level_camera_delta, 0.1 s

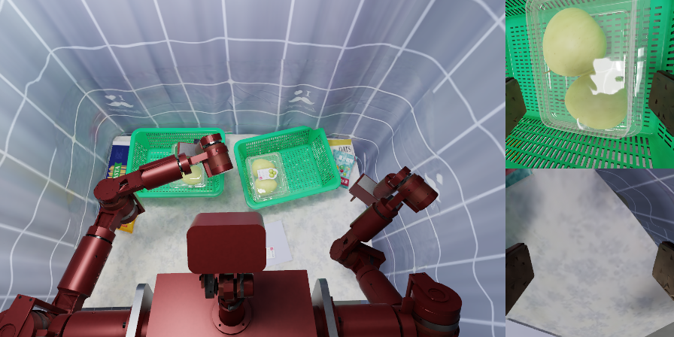R 384 1065 273, 1 100 -1, 74 -1 -67, 74. L -185 1059 433, -31 93 19, 95 31 3, 74. Camera 1187, 2 94 35, 100 -2 0

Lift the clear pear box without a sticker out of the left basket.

R500500500500500500500 L503513499498500500500
